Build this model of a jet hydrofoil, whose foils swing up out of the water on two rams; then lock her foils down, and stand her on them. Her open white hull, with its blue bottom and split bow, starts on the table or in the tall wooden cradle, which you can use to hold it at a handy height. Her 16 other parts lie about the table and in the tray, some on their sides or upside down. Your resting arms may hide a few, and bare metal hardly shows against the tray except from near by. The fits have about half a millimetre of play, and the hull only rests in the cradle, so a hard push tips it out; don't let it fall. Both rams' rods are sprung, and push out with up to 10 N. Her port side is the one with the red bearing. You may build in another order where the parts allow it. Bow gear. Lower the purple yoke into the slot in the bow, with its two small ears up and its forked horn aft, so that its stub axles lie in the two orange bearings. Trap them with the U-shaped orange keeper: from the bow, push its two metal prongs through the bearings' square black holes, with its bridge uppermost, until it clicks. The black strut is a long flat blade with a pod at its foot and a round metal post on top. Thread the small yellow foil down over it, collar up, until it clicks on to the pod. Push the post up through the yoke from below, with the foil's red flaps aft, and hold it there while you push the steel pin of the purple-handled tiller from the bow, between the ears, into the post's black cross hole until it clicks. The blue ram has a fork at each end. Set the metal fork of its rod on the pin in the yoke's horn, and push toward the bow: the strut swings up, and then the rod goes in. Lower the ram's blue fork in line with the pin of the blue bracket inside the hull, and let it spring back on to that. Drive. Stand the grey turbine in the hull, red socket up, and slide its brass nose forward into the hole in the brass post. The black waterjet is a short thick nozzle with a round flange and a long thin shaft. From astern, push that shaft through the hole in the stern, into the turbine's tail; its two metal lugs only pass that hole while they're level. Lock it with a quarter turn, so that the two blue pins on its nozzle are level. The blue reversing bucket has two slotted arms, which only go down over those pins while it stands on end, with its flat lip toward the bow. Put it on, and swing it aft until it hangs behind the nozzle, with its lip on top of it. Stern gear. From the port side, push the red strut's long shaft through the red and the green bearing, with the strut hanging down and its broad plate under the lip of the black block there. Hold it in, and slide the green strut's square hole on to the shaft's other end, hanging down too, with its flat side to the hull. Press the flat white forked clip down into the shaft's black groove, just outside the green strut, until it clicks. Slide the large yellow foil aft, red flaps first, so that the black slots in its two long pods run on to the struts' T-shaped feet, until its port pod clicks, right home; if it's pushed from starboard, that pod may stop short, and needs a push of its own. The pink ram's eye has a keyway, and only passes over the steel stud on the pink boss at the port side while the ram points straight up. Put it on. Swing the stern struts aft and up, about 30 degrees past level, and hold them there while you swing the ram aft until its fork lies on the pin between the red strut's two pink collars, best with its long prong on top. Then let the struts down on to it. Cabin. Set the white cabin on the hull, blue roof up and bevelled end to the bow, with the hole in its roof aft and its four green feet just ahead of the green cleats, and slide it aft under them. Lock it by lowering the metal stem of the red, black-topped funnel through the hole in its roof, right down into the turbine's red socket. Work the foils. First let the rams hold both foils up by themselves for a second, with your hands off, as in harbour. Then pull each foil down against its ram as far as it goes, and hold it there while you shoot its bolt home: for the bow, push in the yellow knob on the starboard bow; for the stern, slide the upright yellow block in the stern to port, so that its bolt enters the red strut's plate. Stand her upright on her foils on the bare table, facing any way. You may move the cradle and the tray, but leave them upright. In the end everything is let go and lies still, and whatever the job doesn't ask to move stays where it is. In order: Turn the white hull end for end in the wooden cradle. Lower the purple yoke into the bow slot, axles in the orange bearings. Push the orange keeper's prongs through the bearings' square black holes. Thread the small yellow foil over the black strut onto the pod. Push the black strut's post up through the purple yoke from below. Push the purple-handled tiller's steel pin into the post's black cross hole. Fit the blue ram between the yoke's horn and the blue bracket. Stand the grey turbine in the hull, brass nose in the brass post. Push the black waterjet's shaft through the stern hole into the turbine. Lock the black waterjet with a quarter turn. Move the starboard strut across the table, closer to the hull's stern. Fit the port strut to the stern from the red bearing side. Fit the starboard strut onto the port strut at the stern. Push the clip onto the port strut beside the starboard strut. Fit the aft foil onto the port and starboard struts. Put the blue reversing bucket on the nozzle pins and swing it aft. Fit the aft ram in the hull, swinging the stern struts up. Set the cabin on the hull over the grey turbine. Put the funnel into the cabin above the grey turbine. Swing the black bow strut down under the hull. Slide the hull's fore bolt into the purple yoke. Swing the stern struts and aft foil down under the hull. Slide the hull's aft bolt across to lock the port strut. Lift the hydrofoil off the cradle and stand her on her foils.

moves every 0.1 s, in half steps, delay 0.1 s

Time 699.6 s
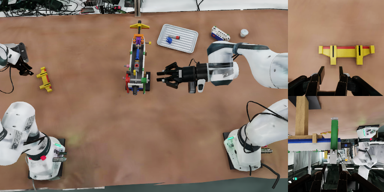C565 R515731386403524503496498400030e632633317 L328787427524597510541500409037e332645334

hold
hold
hold
L503520501499498503510
L505542502496498502510
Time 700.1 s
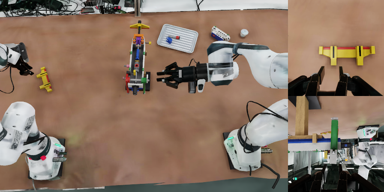C565 R515731386403524503496498400030e632633317 L328787427524597510541500409038e332645335

L508540503498500501509
L515546505
L514544507
L509542507
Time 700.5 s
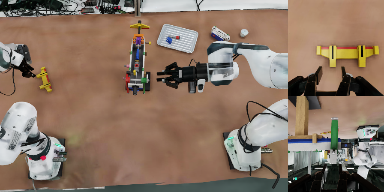C565 R515731386403524503496498400030e632633317 L329793427522597509541499409047e329648338

L507538508
L507532508
L505524507
L504518505
